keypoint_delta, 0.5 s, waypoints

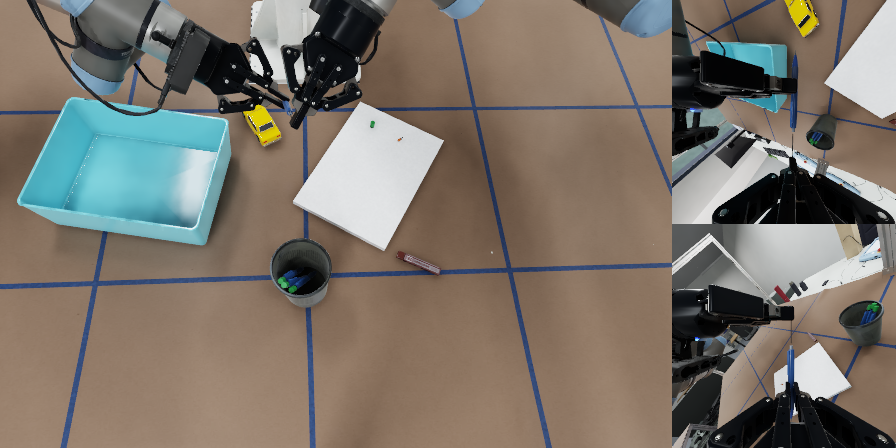R -66 574 482, 85 50 -16, -49 65 -58, 9. L -32 505 389, -48 65 -59, 86 49 -16, 0. Camera 802, 4 91 41, 100 -5 0

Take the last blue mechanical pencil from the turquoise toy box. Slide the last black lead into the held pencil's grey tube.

R500500500495505494504493505 L498504506497498500505503499
